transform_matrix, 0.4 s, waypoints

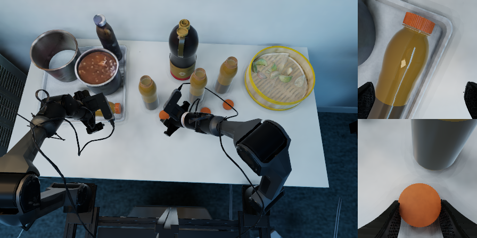R 291 17 26, 35 57 -74, 86 -51 2, 40. L 276 265 97, 28 -10 -96, -89 -41 -21, 92. Camera -8 -26 895, 32 -1 -95, 1 -100 1
right matrix: 0.371 0.860 0.350 0.291 0.646 -0.510 0.568 0.017 0.667 0.015 -0.744 0.026; gripper: 0.040
left matrix: 0.375 -0.885 0.276 0.276 -0.906 -0.413 -0.095 0.265 0.198 -0.214 -0.956 0.097; gripper: 0.092

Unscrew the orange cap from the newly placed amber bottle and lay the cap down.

right matrix: 0.369 0.865 0.339 0.291 0.640 -0.501 0.582 0.018 0.674 0.003 -0.739 0.017; gripper: 0.062
left matrix: 0.178 -0.970 0.165 0.283 -0.973 -0.199 -0.116 0.322 0.145 -0.140 -0.979 0.124; gripper: 0.087
